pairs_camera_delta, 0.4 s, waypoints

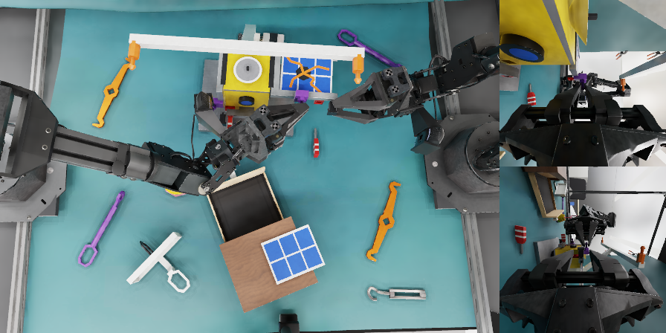R 159 -104 665, -96 27 -6, 0 -20 -98, 35. L 85 -97 648, 81 -58 12, 1 -19 -98, 8. Camera 778, 0 -20 -98

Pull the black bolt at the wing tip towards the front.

R: position x=-11 y=+0 z=+2 rotation rx=-0.9 ry=+0.3 rz=+0.4 grip=+1 | L: position x=-4 y=+3 z=+16 rotation rx=+0.3 ry=-1.9 rz=+0.4 grip=-8
